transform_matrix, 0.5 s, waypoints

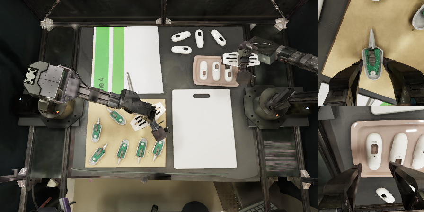R 169 -318 67, 0 0 -100, 4 100 0, 51. L -59 64 21, 0 -1 -100, -58 82 -1, 36. Camera -218 16 986, 22 0 -98, 0 -100 0
right matrix: -0.999 0.040 -0.003 0.169 0.040 0.999 0.004 -0.318 0.003 0.004 -1.000 0.067; gripper: 0.051
left matrix: -0.817 -0.576 -0.001 -0.059 -0.576 0.817 -0.007 0.064 0.005 -0.006 -1.000 0.021; gripper: 0.036

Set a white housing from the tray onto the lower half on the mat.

right matrix: -0.999 0.037 0.000 0.168 0.037 0.999 0.002 -0.317 0.000 0.002 -1.000 0.042; gripper: 0.050
left matrix: -0.816 -0.578 -0.004 -0.041 -0.578 0.816 -0.004 0.063 0.005 -0.001 -1.000 0.068; gripper: 0.031
